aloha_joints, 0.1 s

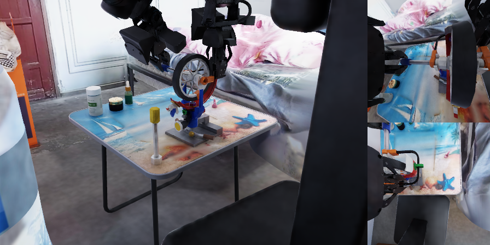R joints -92 -18 111 -113 77 -68 17, 293 -48 204, -1 1 -100, -100 3 1, 5. L joints -81 36 -110 -92 -32 -14 -29, 488 9 202, 27 -50 -83, 3 86 -51, 19. Camera -349 657 461, 69 -61 -40, -66 -75 0
[-1.408, 0.620, -1.926, -1.612, -0.552, -0.245, -0.502, 0.19, -1.609, -0.318, 1.938, -1.973, 1.343, -1.191, 0.292, 0.05]

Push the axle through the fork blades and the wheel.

[-1.405, 0.628, -1.927, -1.630, -0.555, -0.235, -0.508, 0.00, -1.609, -0.318, 1.938, -1.973, 1.343, -1.191, 0.292, 0.00]
